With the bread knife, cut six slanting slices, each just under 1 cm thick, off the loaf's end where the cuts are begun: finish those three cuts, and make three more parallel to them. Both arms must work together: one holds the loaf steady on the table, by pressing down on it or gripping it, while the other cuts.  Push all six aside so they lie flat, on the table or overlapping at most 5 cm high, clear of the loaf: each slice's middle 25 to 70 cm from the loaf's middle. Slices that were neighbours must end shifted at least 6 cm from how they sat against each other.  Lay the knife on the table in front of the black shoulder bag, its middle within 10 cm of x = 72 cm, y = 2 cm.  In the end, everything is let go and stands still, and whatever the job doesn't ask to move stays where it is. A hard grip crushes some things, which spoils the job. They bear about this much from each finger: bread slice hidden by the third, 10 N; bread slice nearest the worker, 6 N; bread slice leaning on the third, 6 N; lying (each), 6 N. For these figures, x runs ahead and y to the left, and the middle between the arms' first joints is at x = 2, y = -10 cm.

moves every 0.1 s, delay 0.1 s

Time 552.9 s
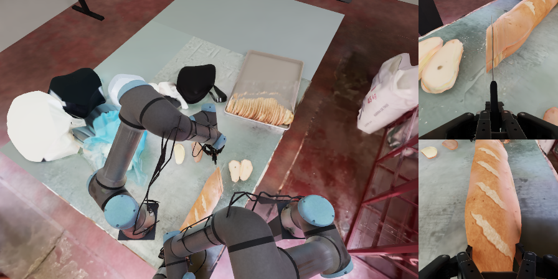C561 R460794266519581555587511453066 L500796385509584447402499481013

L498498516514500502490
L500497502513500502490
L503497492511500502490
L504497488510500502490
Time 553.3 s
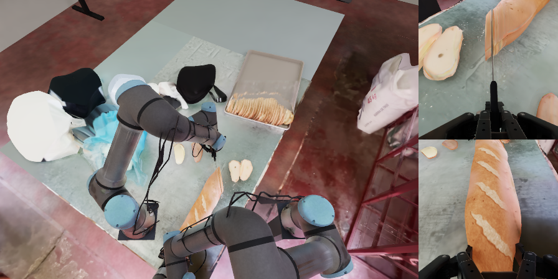C561 R460794266519581555587511453066 L499796389508590457402499481013

L502498496508500501490
L500499506506500501490
L500499511504500500490
L501500513
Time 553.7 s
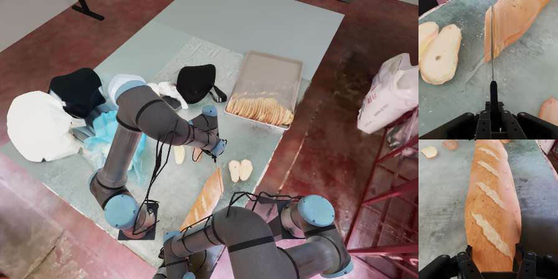C561 R460794266519581555587511453066 L500796388507593463402500481013

L505499506
L509499498
L511495491
L514491488
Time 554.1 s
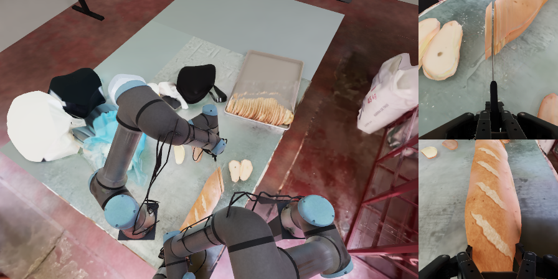C561 R460794266519581555587511453066 L500796389507593465402500481013

L512484489
L512478492
L512478495
L514479496
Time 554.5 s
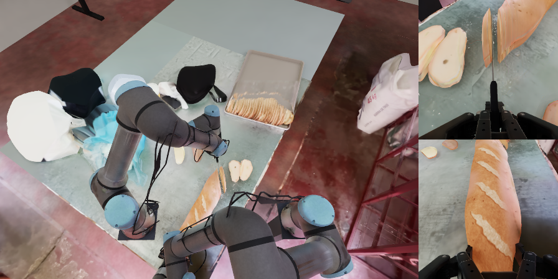C561 R460794266519581555587511453066 L503793387507593465402500481013

L517483496
L521487497
L520486495
L519484493
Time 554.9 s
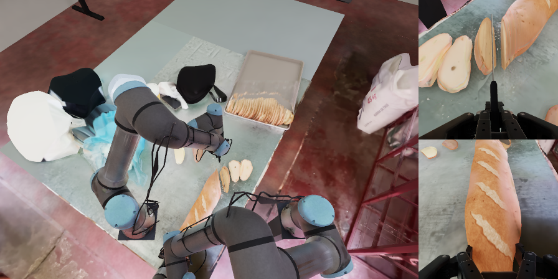C561 R460794266519581555587511453066 L506789385507593465402500481013

L515479489
L511474487
L507475487
L504478488
